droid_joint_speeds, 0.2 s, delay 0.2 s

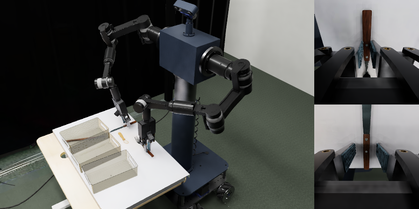R joints -23 60 -79 83 83 54, 368 -204 26, -23 1 -97, -8 -100 0, 40. L joints 20 83 -69 109 -81 31, 408 79 24, 0 1 -100, 100 -7 0, 14. Torso joints 189. Base. Camera 1210 1196 1280, -51 -65 -56, -79 62 0

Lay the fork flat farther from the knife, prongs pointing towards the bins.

[0.26, 0.20, 0.06, 0.07, 0.13, -0.66, 0.51, -0.13, -0.17, -0.23, -0.10, -0.07, -1.05, 1.00, 0.000, 0.000, 0.000, -0.01]
